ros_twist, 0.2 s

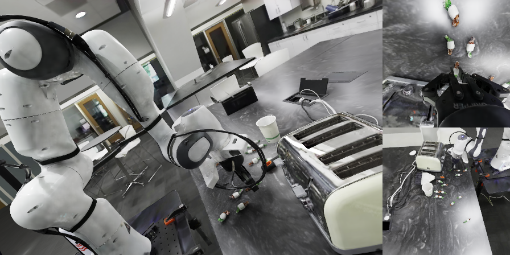R 461 -30 46, 16 -3 -99, 13 99 -1, 22. Camera 309 -533 512, 13 94 -31, 84 -27 -47

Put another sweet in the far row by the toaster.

twist: {linear: {x: 0.000, y: -0.015, z: -0.036}, angular: {x: 0.01, y: 0.00, z: 0.02}}
gripper: {position: 0.000}
